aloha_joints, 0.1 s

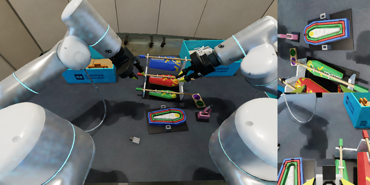R joints -95 101 -18 122 -50 30 4, 612 -200 243, 3 71 -70, 100 -3 1, 29. L joints 72 75 0 124 82 15 41, 606 15 277, 0 -58 -82, 0 82 -58, 40. Camera 141 35 736, 61 -2 -79, -3 -100 0
[1.265, 1.309, 0.002, 2.172, 1.424, 0.259, 0.709, 0.47, -1.658, 1.765, -0.306, 2.122, -0.866, 0.526, 0.074, 0.34]

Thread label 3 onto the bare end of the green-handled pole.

[1.265, 1.309, 0.002, 2.172, 1.424, 0.259, 0.709, 0.47, -1.534, 1.705, -0.355, 2.191, -0.914, 0.626, 0.145, 0.00]
